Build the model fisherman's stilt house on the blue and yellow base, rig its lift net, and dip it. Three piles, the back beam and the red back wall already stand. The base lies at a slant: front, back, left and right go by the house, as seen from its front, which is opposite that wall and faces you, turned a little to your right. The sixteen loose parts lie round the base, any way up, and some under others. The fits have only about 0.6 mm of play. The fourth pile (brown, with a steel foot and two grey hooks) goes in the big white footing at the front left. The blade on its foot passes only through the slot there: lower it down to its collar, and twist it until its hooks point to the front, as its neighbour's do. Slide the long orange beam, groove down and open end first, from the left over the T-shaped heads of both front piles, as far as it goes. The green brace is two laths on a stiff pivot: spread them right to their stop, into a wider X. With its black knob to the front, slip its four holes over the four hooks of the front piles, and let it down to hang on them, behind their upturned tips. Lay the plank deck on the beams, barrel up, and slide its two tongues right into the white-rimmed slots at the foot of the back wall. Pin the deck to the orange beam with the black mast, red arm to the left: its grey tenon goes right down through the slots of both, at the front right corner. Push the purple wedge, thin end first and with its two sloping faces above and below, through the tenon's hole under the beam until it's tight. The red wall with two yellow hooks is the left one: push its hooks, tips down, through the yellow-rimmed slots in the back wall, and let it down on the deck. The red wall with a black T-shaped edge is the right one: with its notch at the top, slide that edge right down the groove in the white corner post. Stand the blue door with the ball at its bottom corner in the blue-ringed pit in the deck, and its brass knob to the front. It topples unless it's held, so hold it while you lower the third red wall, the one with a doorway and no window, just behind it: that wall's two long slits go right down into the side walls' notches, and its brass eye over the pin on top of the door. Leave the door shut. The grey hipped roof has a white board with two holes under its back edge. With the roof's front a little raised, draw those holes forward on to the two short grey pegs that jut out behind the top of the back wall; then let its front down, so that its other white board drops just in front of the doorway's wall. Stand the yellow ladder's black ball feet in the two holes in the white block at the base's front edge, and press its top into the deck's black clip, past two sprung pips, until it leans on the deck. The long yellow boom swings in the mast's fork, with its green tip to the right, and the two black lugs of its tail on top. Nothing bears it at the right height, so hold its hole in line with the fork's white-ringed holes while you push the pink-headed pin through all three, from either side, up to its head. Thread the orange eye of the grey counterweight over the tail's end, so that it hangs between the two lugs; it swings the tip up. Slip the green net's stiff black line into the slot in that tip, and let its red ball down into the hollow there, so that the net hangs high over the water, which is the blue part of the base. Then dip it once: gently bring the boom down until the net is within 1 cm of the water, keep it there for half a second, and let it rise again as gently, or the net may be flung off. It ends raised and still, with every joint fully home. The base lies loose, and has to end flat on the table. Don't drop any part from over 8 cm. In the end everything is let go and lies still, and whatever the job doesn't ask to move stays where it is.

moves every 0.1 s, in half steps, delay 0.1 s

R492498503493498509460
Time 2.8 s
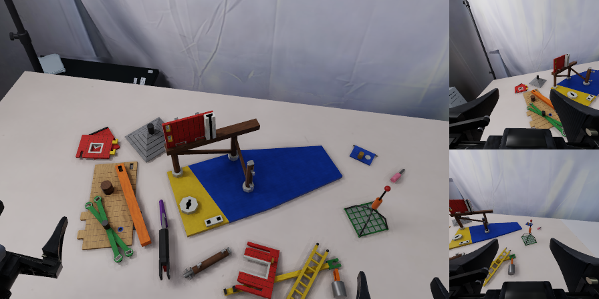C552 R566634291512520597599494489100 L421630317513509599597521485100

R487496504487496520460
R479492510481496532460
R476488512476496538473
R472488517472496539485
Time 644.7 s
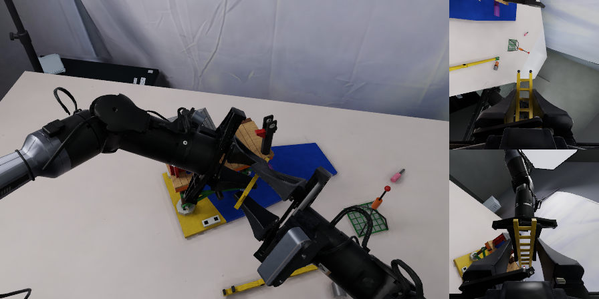C552 R507606316428491568545419538047 L515612323588548496546419538029

hold
hold
R500498498502500500460
R500498500502500500460
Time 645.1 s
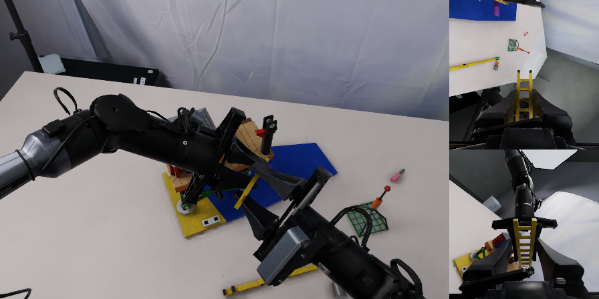C552 R507606316428491569545419538040 L515612323588548496546419538029

R500498500500500500467
R498500498500500500472
R500500498500500500472
R500500498500498500472
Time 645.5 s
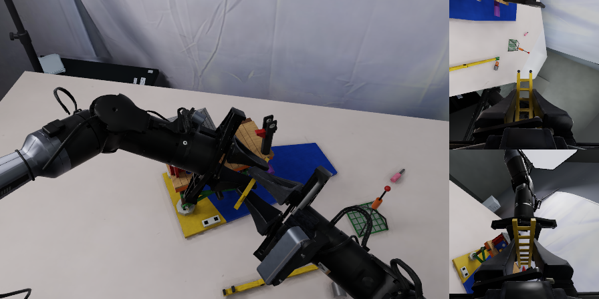C552 R507606317428491569545419537029 L515612323588548496546419538029

hold
hold
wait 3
L500500500500500500518
L500500500500500500518
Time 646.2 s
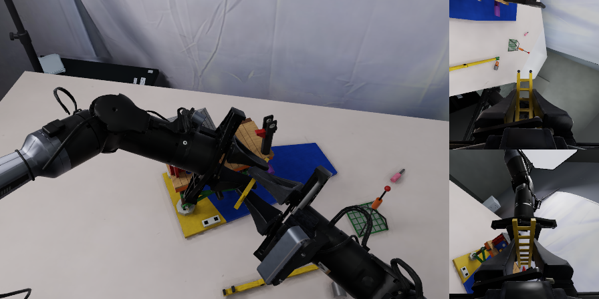C552 R507606317428491569545419538029 L515612323588548496546420538030

L500500498500500500514
hold
L474488500
L450478502
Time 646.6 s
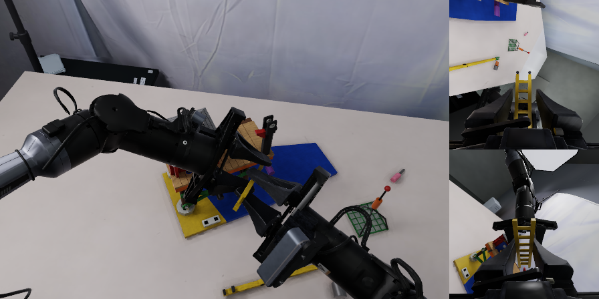C552 R506605316427491567545419538029 L515612323588548496546420538045

R496506515493506505490 L426480508507498505500
R488510526485508509490 L413494512514496512500
R488510528483508509490 L425506512514496514500
R493512534482512511490 L423518515519496517500
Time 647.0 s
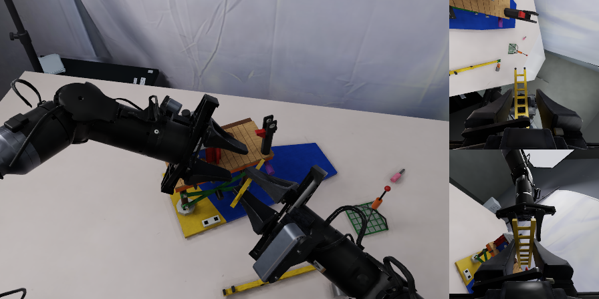C552 R505607318428492569548422541029 L504607326587549500545418536045

R496516539480514513490 L420526517521496519500
R497518543476516516490 L416530518524496520500
R499520543476518516490 L412532517526494522500
R499524541474518514490 L411534513526494524500
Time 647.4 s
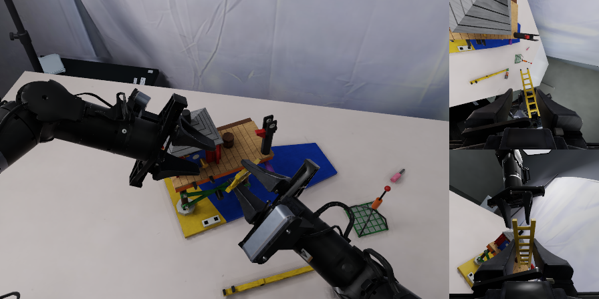C552 R504610324433495574556431546029 L492609329583555509551419528045

R500524538476518514490 L417534512524494522500
R498528537476518514490 L416536510524496524500
R496532535474518514490 L412538509525496526500
R495530531476516512490 L418536506523496527500
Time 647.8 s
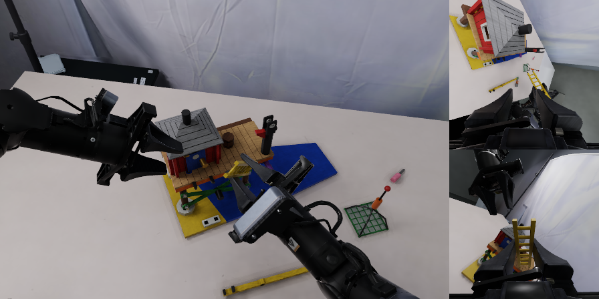C552 R504614330441500581566443549029 L478613332576562520559421519045

R493534530476516512490 L417536504523496527500
R488540528474516514490 L415538502523496529500
R490538524476514514490 L423536501521496527500
R485544521474514514490 L421536499521496529500
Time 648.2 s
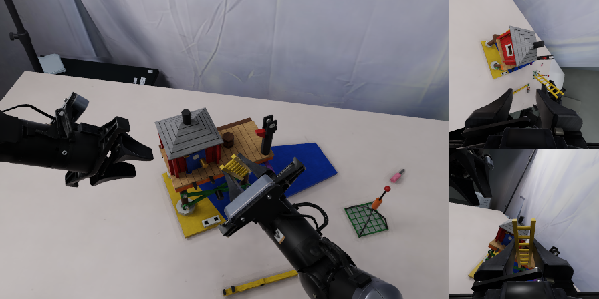C552 R503620334448508585575456550029 L465617332567568530568428511045

R479548518472514515490 L417538500523494531500
R480544513474512512490 L427534500521494527500
R476550512472514515490 L423534501521494531500
R472558513470514517490 L416534498522494533500
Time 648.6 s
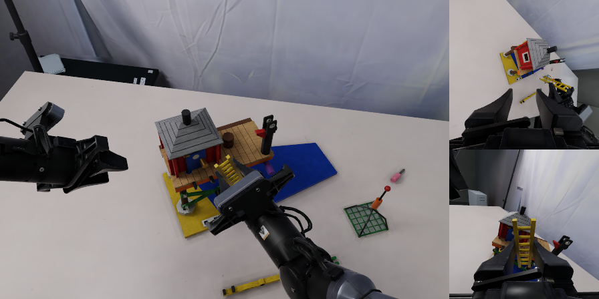C552 R500628337454517587581469549029 L454621332556573539578437505045

R473550509476512514490 L431530497519496529500
R473556507474514514490 L428530496519496531500
R467564508470514517490 L422532495520496533500
R470554505474512514490 L435528497517496528500
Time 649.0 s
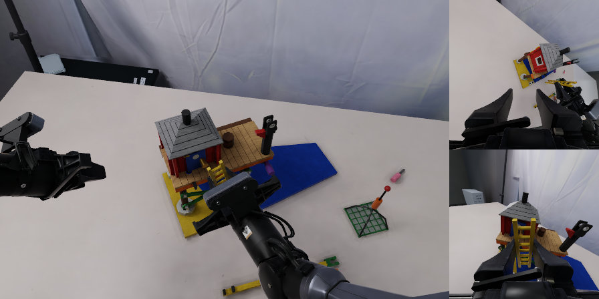C552 R497636339458524588586480546029 L444625331546575547585447501045

R472560505474512514490 L432528493517496532500
R471566507474514514490 L425526490518496536500
R477554506480512513490 L436522492515496530500
R487550508487508508490 L432522491516496534500
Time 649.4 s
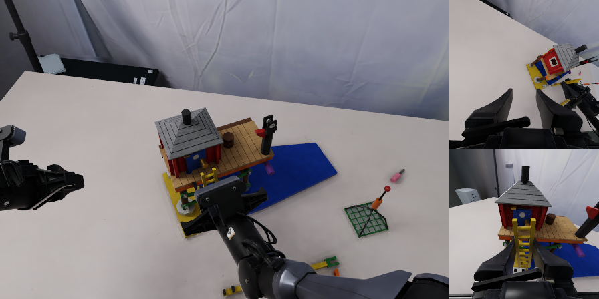C552 R493647340463534587591494541029 L434628329533576555592461498045

R494544511493504505490 L427522488516494536500
R496530511 L440520490513494530500
R495510507 L443516489513496528500
R495496505 L450512490512496526500
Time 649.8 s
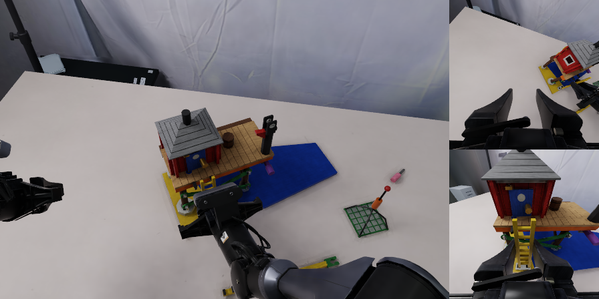C552 R492657341466540585593500537029 L423631327519576563598478497045

R494490503 L450512490511494527500
R494492501 L456512491508494523500
R494492501 L466510493505496517500
R492492501 L473508494504496513500
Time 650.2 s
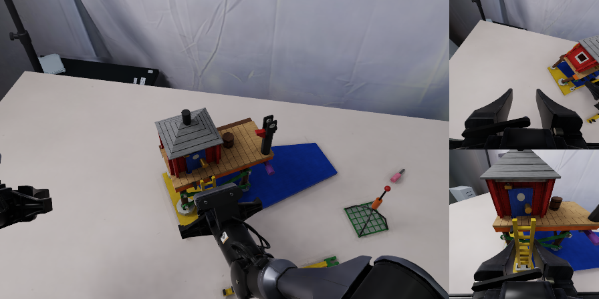C552 R492657341466539586593500537029 L417632326509574567599489498045

R492494499 L475506494506496513500
R492494499 L475506494506496513500
R494494499 L473506494504496513500
R494496499 L473506494504496513500
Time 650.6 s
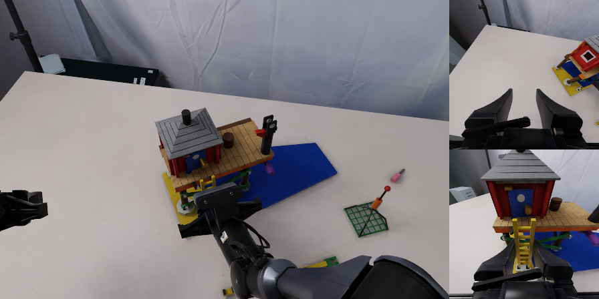C552 R491657342466539586593500537029 L414632325504572569600494499045

R496498499502498500490 L477508494504496512500
R495498497 L483506495504496510500
R497500496 L488506498501498506500
L490506500
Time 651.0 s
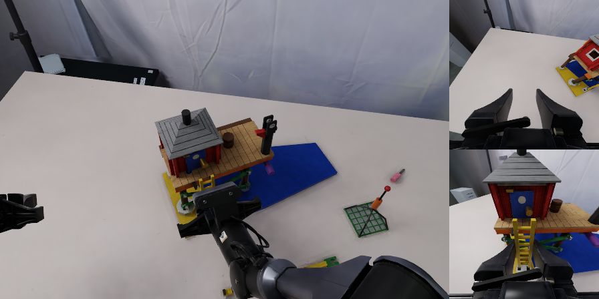C552 R491656342466538586593500537029 L412632324501571571600499500045

L492506499
L494504499
L496504501
hold
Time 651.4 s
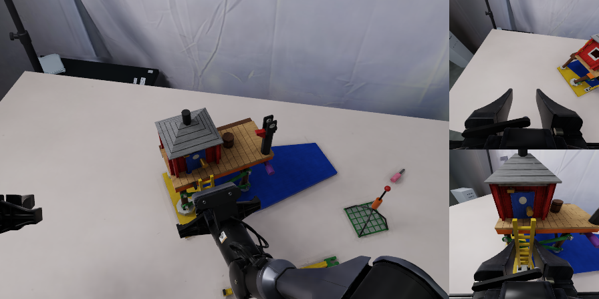C552 R491656342465537586593500537029 L411632324499570571600500501045

hold
hold
hold
R502510500
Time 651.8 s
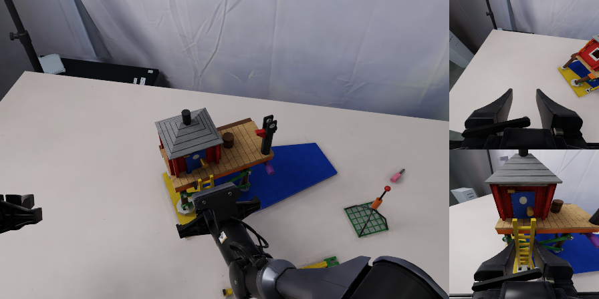C552 R490656342465537586593500537029 L410632324499570571600500501045

R502516500498500498490
R502518500
R502512500
R502506500
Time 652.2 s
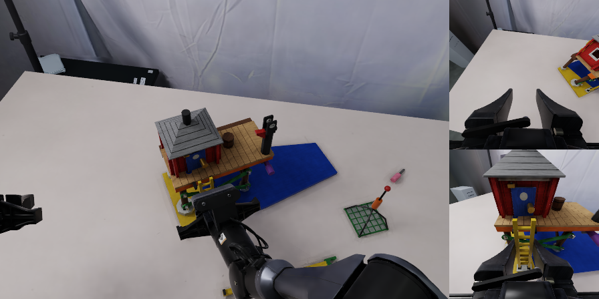C552 R490658341465538586593499538029 L410632324499570571600500501045

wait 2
R500502500
hold
R500506498
R500508500
R500512500
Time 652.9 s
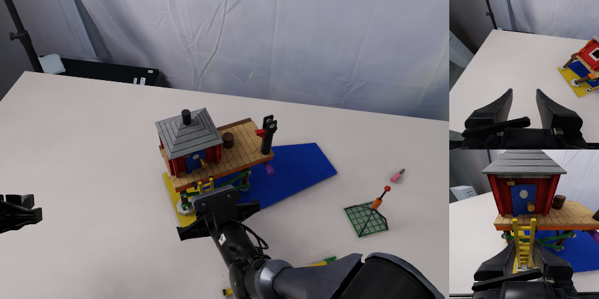C552 R490659341465538586593500538029 L410632324499570571600500501045

R500514500
R500508500
R500506498
hold
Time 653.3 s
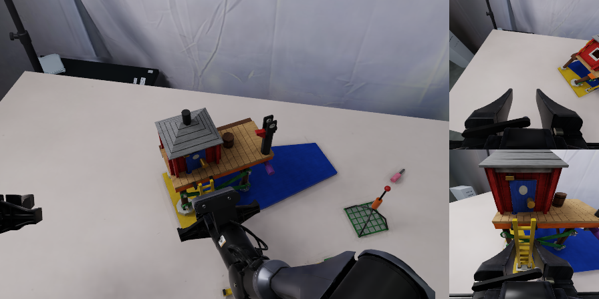C552 R491660342466538586593500537029 L410632324499570571600500501045

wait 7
R499502508493500497490
R501502516487500494490
R497504517481500493490
R497504517479502493490
R498506514481502493490
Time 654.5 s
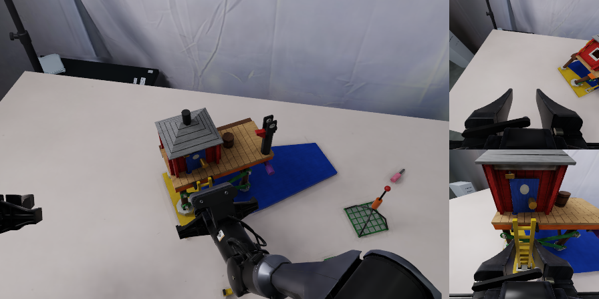C552 R490660342466542584592499538029 L410632324499570571600500501045

R498506514483502495490
R498504512483500495490
R498506512483500495490
R498508512483500493490
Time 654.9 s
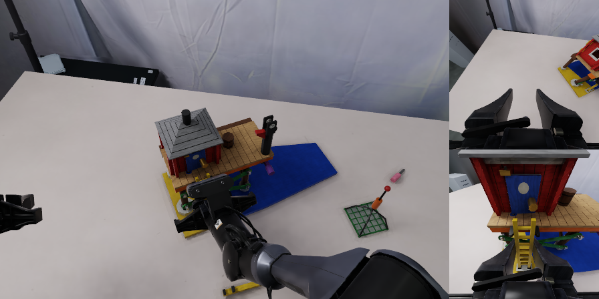C552 R489661344468550580593500538029 L410632324499570571600500501045

R498508511483500493490
R497504505491500497490
R496498499500498500490
R496498499
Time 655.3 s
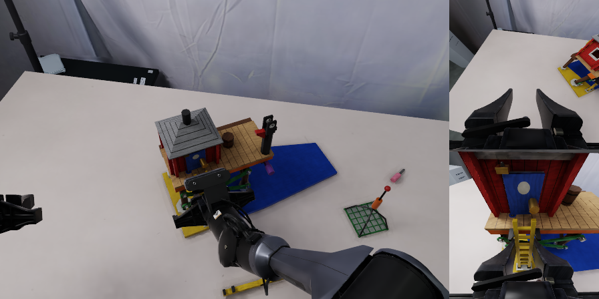C552 R489662345470556577593499537029 L410632324499570571600500501045

hold
hold
hold
hold
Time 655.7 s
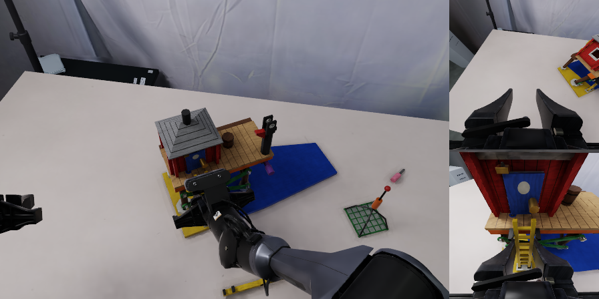C552 R489662345469556577593499538029 L410632324499570571600500501045

R500500500500500500514
R500500500500500500513
R500502500500500500510
hold
R509486478
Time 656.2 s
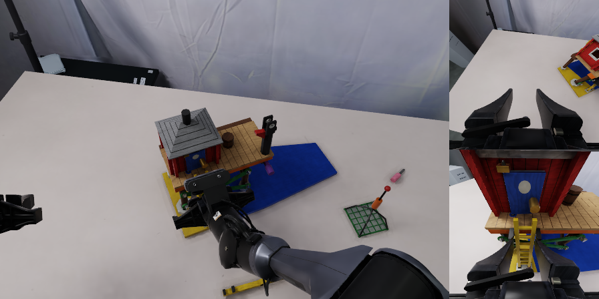C552 R489662345469556577592499538040 L410632324499570571600500501045

R517470457
R516468463
R509472482
R504480497
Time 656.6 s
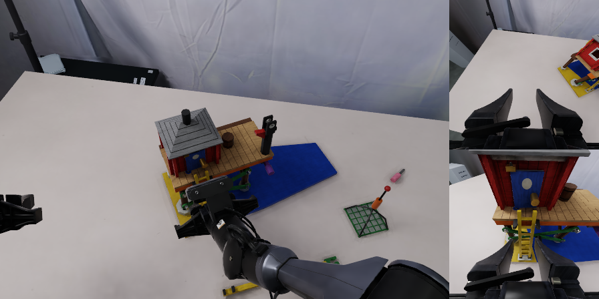C552 R490661340469557576592499539040 L410632324499570571600500501045

R504486501
R504486501
R504486501
R502488502
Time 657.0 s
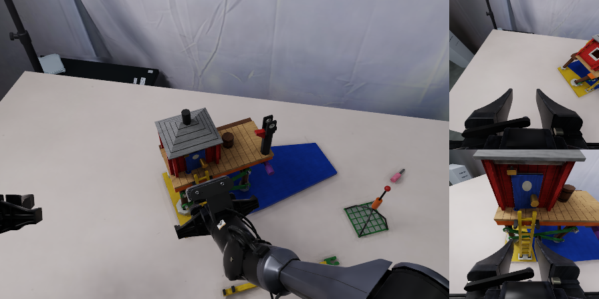C552 R490660339469557576592499539040 L410632324499570571600500501045

R502492502
R502496502
hold
hold
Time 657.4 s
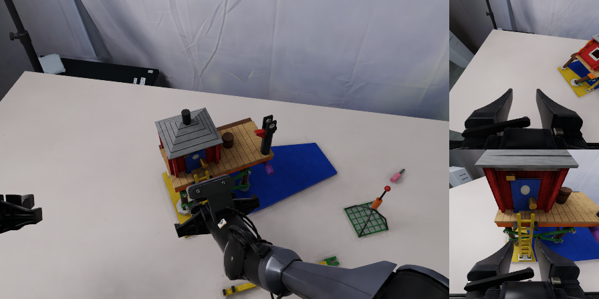C552 R491658339469556577592500538040 L410632324499570571600500501045

hold
R499496484495492497494
R499492468493484493494
R495496458489474486500
R495502458487466482500
R496508462486462478500
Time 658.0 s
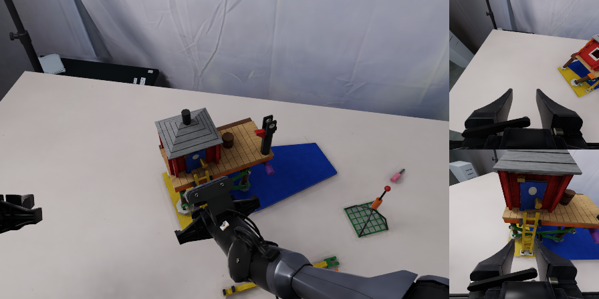C552 R490657335464559572589497546035 L410632324499570571600500501045

R498510464488458478500
R502512463488456476500
R508514462488456474500
R516514465488458474500
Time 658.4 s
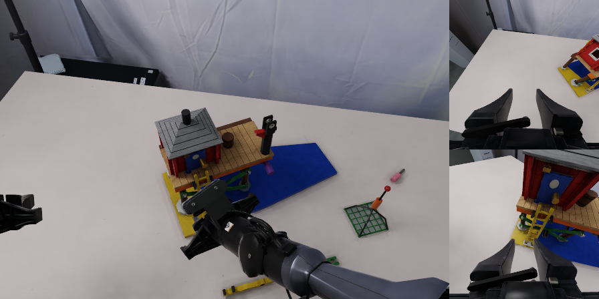C552 R490658329458569559575490565035 L410632324499570571600500501045

R519510468490458475500
R524508472492460475500
R526506471492460477500
R534508472489462473500
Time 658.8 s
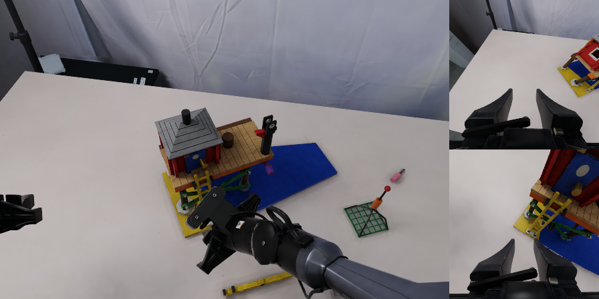C552 R493660323457577547559486579035 L410632324499570571600500501045

R540508471491460471500
R546510472491460469500
R550512471491460469500
R556512472491462469500
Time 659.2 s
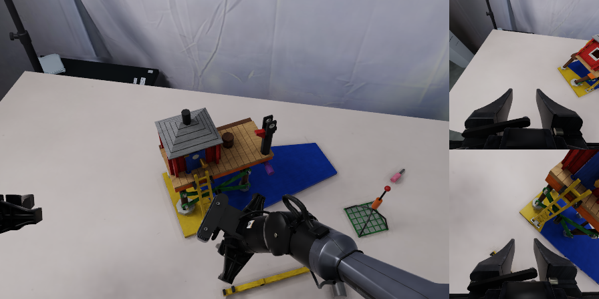C552 R499662318460585534540483590035 L410632324499570571600500501045

R560512472491462469500
R562512473490462467500
R564512473490462467500
R568512472489464467500
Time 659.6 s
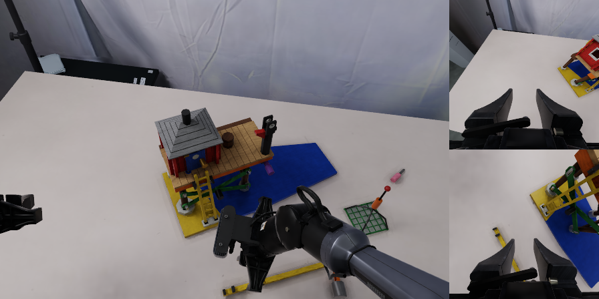C552 R510665313471593520515483598035 L410632324499570571600500501045

R570512472489464467500
R572514472487464468500
R569514474487466468500
R552510481490476475500
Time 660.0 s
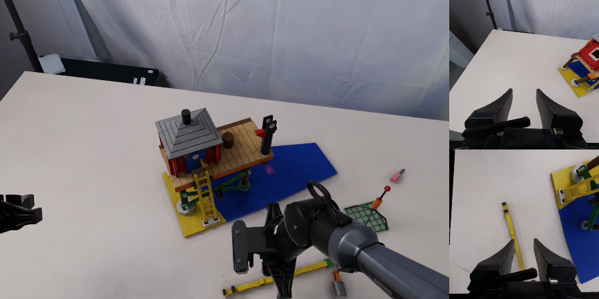C552 R521667308483598511493488599035 L410632324499570571600500501045

R546510484490478479500
R542512487491480481500
R540514485491480481500
R530514487491488485500
